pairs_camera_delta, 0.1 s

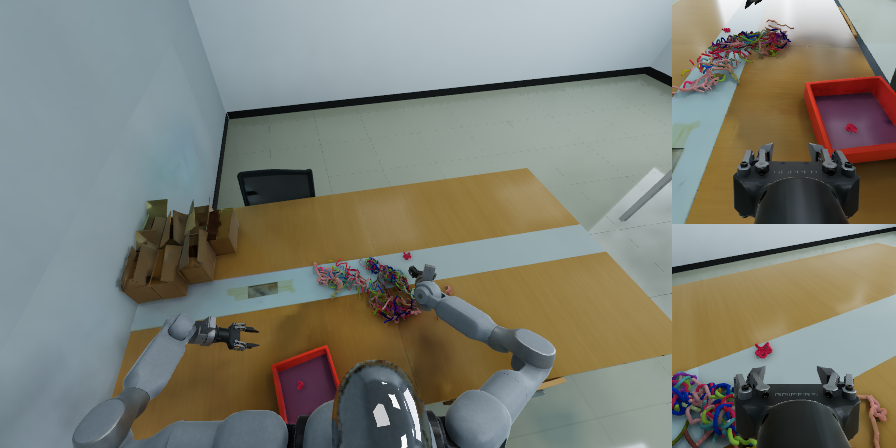R 402 207 1371, 22 -18 96, 96 22 -18, 74. L -309 449 1147, 72 32 61, 21 74 -64, 51. Camera 1308, -3 -65 -76

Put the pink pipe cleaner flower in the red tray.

R: position x=-7 y=-24 z=+24 rotation rx=+1.0 ry=-0.3 rz=-1.1 grip=+1 | L: position x=+0 y=+0 z=+0 grip=+1
